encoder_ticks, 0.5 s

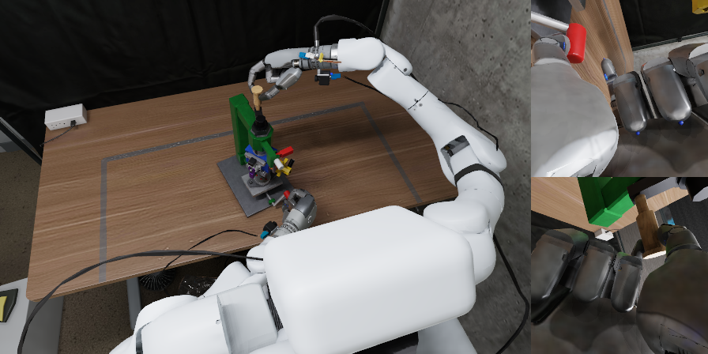R joints -8 -54 -34 -104 16 1 45, 546 -34 383, -23 60 -77, -93 -36 0, 18, tips -59 -150 230, -57 -177 232, -30 -144 134, -9 -147 131, 10 -154 122. L joints 54 39 63 -123 149 -3 -15, 390 -99 83, 94 8 -34, 22 -90 39, 43, tips -65 141 225, -63 195 226, -30 153 127, -9 155 124, 10 161 115. Camera -82 119 993, 52 -14 -84, -27 -96 0
1954,1436,1666,865,2233,2064,2558,18,-59,-150,230,-57,-177,232,-30,-144,134,-9,-147,131,10,-154,122,2658,2488,2761,650,3741,2013,1872,43,-65,141,225,-63,195,226,-30,153,127,-9,155,124,10,161,115

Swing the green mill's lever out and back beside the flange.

1954,1436,1666,865,2233,2064,2558,8,-59,-150,230,-57,-177,232,-30,-144,134,-9,-147,131,10,-154,122,2702,2545,2734,569,3712,2020,1814,45,-65,142,225,-63,194,226,-30,153,127,-9,155,124,10,161,115
